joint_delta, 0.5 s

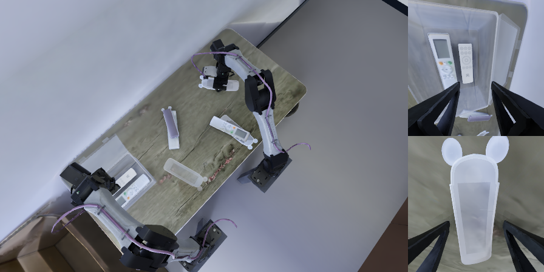R joints -21 144 121 -64 -3 -56, 465 -392 22, 7 4 -100, 58 -81 0, 88. L joints 9 114 100 -60 -1 -80, 441 302 149, 26 5 -96, 97 -3 26, 53. Camera 137 68 990, 18 -19 -96, -72 -69 0

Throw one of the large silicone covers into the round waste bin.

R498509492501498498499 L500503500500500500499
